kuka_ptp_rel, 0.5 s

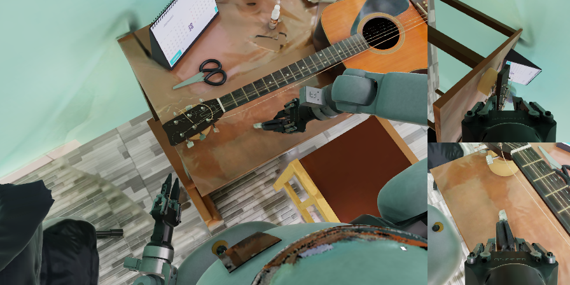R joints -63 15 -18 103 31 -21 -22, 329 -305 51, 29 37 -88, 84 -55 5, 35. L joints 97 -63 -3 -93 -125 15 21, 331 30 94, 77 -61 -17, 43 30 85, 31. Camera 99 43 1111, 25 -15 -96, -51 -86 0

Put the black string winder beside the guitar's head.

R: PTP_REL {A1 5.31, A2 6.80, A3 -2.59, A4 0.52, A5 -12.26, A6 -1.79, A7 -9.72}
R: GRIP(0.0)
L: GRIP(30.9)
